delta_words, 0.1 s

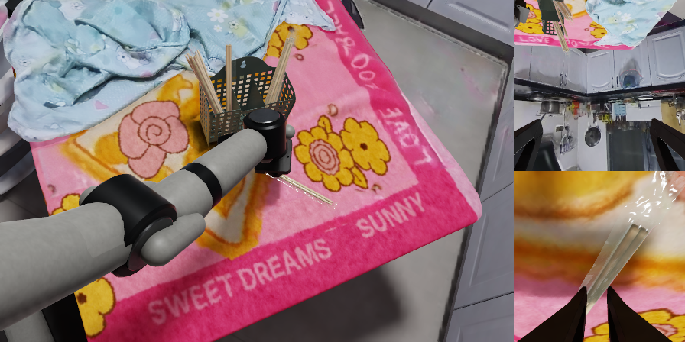R 154 774 412, 23 97 -2, 9 0 100, 17. L -250 337 492, 65 62 44, -55 -1 84, 89. Camera 788, 13 88 46, 99 -15 0

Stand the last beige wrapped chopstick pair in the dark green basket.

R left 1 up 1 away 2 tipaway 0 close 1 L close 1
